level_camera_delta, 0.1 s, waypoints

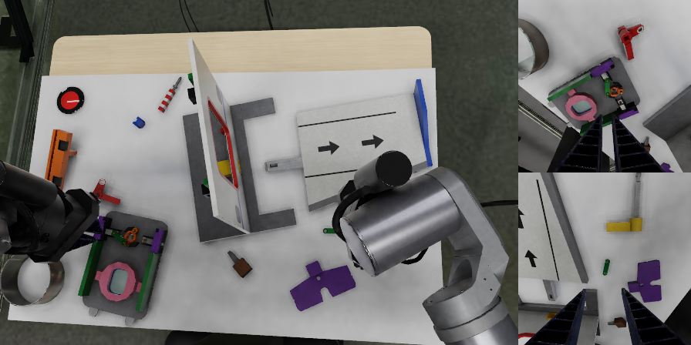R 43 760 72, -10 99 9, 17 11 -98, 48. L -371 735 63, 0 100 -2, 65 2 76, 14. Camera 856, -13 97 21, 99 13 0

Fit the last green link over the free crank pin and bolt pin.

R491513500488522510497 L501499501500500499499
